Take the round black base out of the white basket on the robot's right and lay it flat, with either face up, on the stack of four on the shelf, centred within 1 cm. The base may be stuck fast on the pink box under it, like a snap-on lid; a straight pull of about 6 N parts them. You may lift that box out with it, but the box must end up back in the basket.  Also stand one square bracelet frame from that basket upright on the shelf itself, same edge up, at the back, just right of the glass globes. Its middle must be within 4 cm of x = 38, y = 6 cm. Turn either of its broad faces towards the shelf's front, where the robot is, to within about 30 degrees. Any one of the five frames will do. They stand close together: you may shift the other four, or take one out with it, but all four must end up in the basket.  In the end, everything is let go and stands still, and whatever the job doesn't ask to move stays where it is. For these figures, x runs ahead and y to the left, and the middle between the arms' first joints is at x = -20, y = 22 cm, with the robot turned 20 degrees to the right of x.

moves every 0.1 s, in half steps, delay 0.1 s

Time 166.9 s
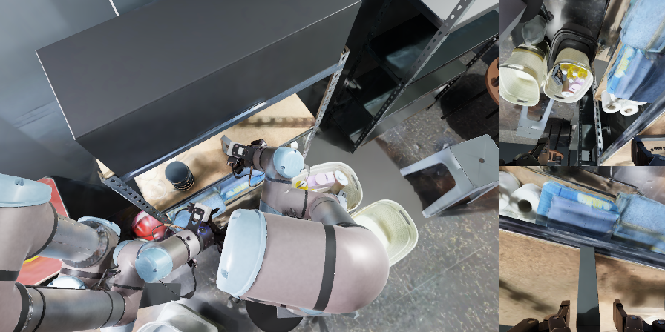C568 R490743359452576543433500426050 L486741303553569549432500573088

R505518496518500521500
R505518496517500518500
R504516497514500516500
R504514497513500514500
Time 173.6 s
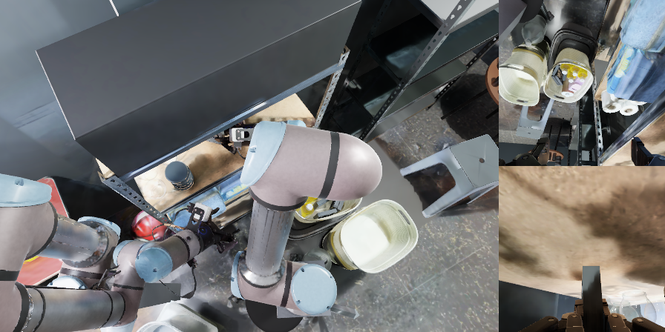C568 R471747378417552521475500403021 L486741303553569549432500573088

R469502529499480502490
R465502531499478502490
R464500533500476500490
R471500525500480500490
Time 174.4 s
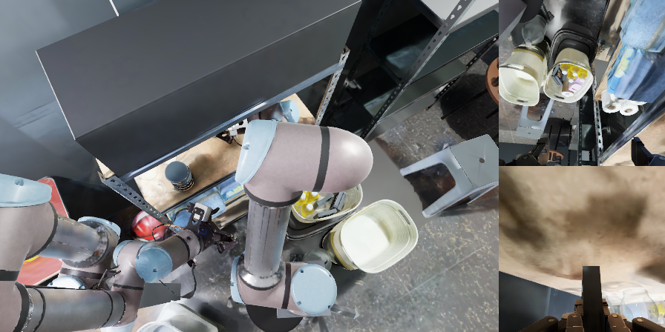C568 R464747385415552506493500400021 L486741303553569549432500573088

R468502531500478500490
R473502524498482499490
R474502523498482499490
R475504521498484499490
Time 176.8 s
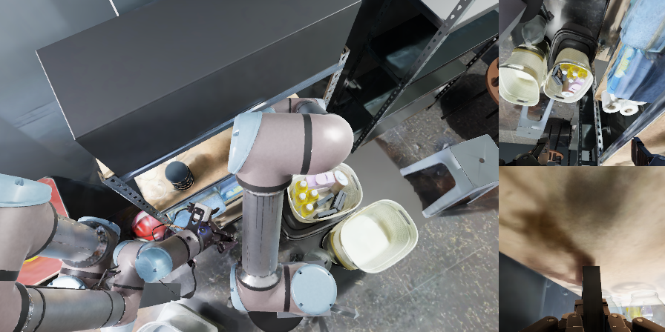C568 R454749396416552487515500401021 L486741303553569549432500573088

R496508503
R496508503
R496508503
R496508503
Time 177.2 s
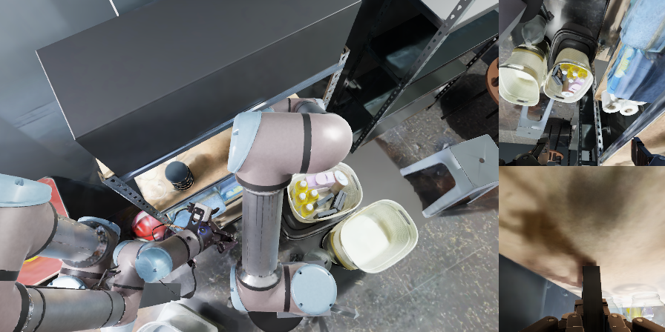C568 R453750396416552487515500401021 L486741303553569549432500573088

R497506501
R497504501
R498504499
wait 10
R498504499499500502534
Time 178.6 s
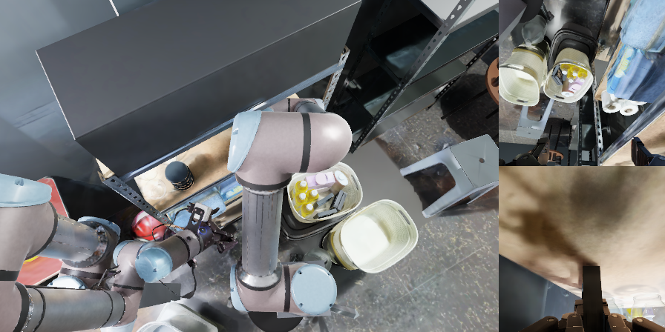C568 R453750396416552487515500401021 L486741303553569549432500573088

R498504499499500502534
R498504499499500502534
R498504499500500500534
R501502498500500500531
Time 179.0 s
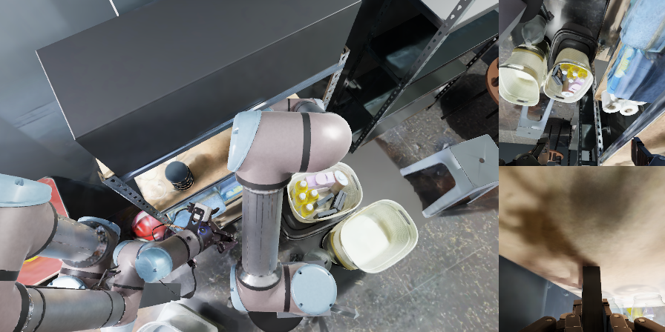C568 R453751396415551487515500401031 L486741303553569549432500573088

R500500500500500500516
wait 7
R512498499500502500500
R522494501500504500500
R535492503500506500500
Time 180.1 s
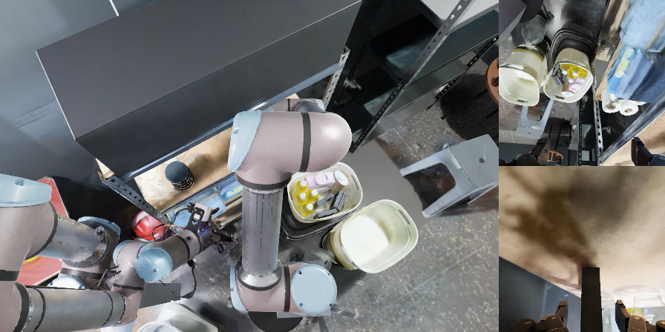C568 R453751396415551487515500401055 L486741303553569549432500573088

R543488505500508500500
R546486504500508500500
R546486504500508500500
R541486504500508500500
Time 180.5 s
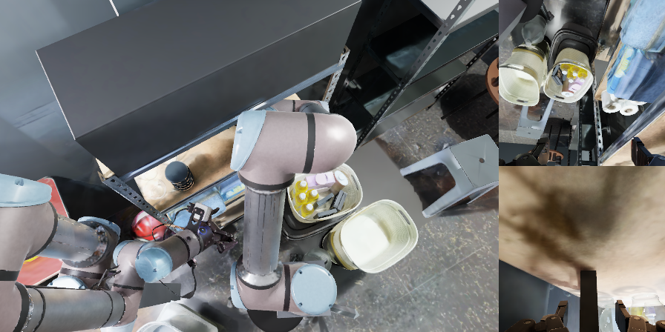C568 R458750396415551489512499401055 L486741303553569549432500573088

R532490503501506498500
R528490499501506498532
R525492495501508498532
R524492493502508501532
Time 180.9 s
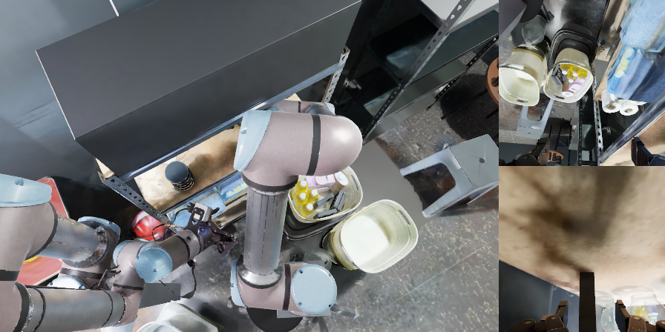C568 R462749396415551491510499400055 L486741303553569549432500573088

R524492490502508501532
R522492489502508501523
R521490491500506500508
R518492491
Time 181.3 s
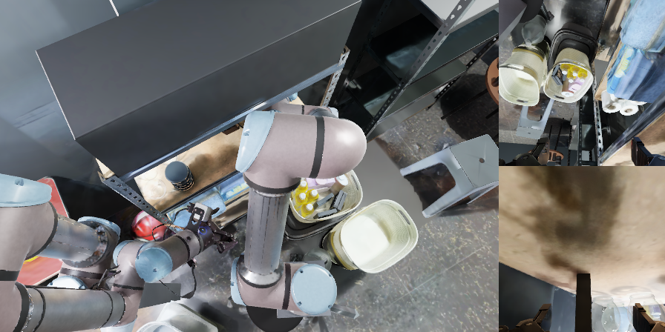C568 R465748395414551495506500400087 L486741303553569549432500573088

R517492493500506500500
R515492492
R514494494
R513494493
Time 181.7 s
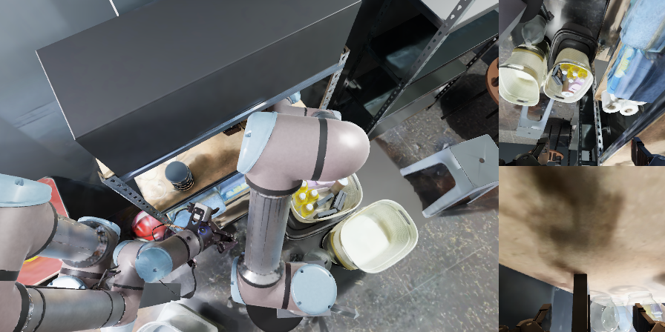C568 R466748394414551496504499400087 L486741303553569549432500573088

R512494495502504501500
R511494497
R511494497
R508494498501504498500
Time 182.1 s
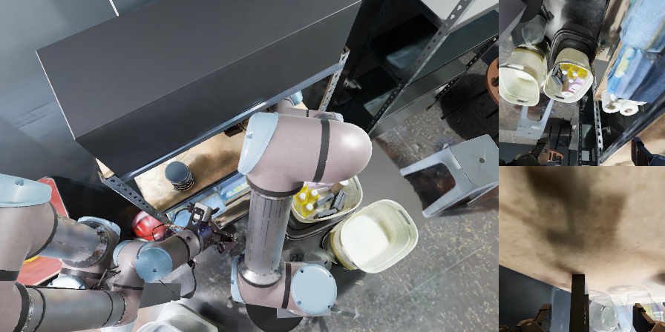C568 R468747393414551497503499400087 L486741303553569549432500573088

R508494498
R508494498
R508496498
R508496498500504500500
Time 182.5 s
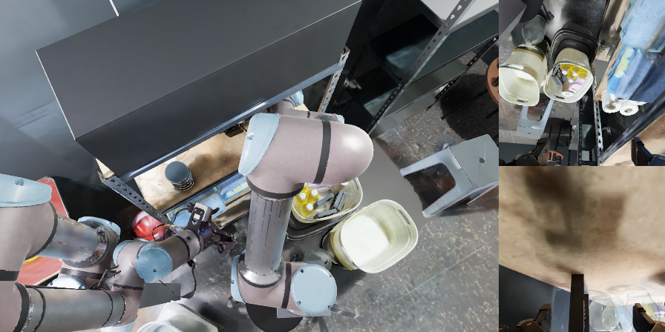C568 R468747393414552498502499400087 L486741303553569549432500573088

R508496498
R508496498
R508496498
R508496498
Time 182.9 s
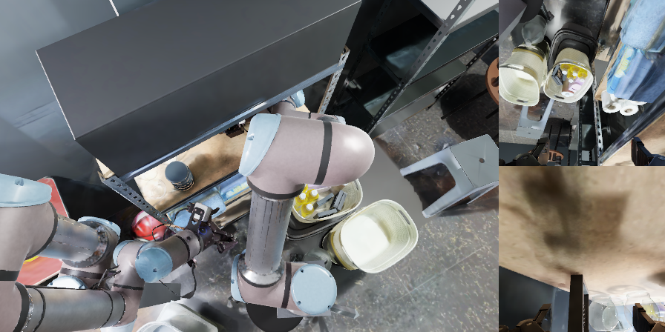C568 R469747392414552499501499400087 L486741303553569549432500573088

R507496499
R505496498
R503496499
R503496499
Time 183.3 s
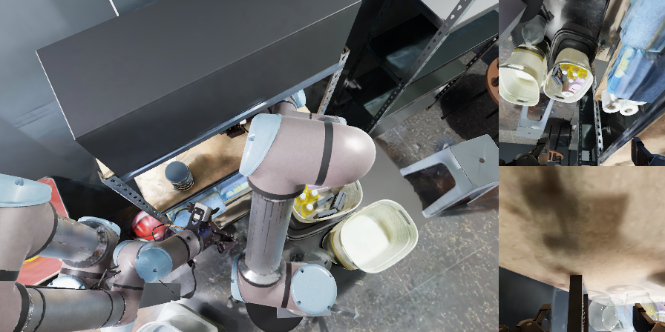C568 R470747392414551499500499400087 L486741303553569549432500573088

hold
hold
hold
hold
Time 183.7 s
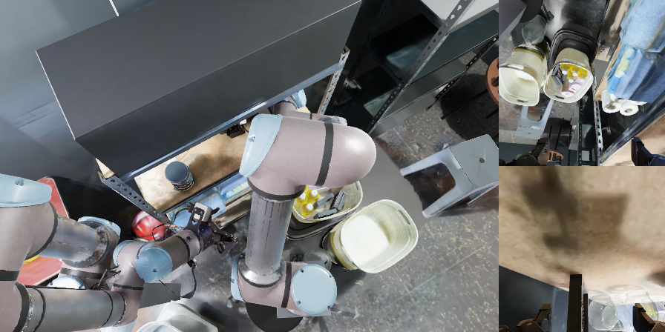C568 R470746392414551500500499400087 L486741303553569549432500573088

hold
hold
hold
hold
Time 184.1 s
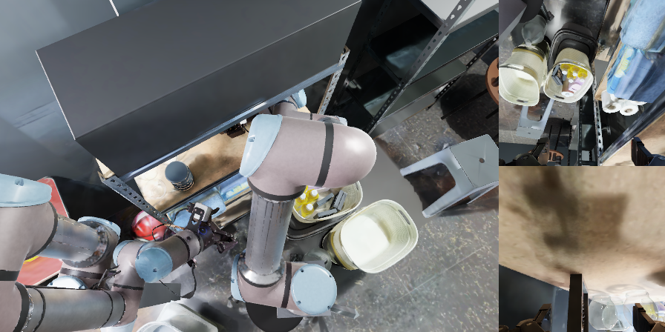C568 R470746392414551500500500400087 L486741303553569549432500573088

hold
hold
hold
hold
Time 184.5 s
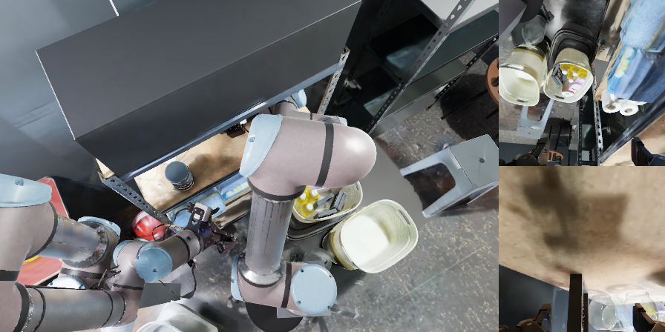C568 R470746392414551500500500400087 L486741303553569549432500573088

done
